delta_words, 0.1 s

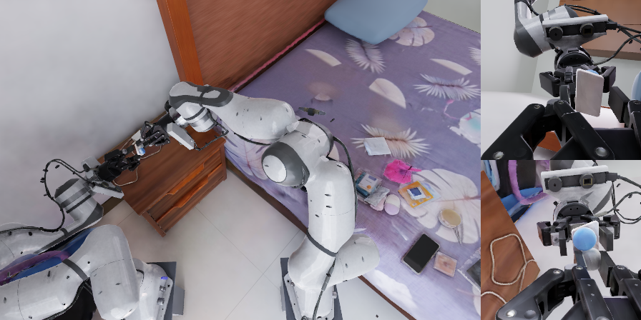R -381 867 587, -83 42 -37, -43 -90 -6, 23. L -402 881 563, 83 -43 36, 40 90 17, 50. Camera 1135, -1 86 51, 100 1 0

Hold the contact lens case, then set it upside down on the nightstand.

R tipaway 0 close 22 L right 5 down 1 away 1 ccw 1 tipleft 1 open 1
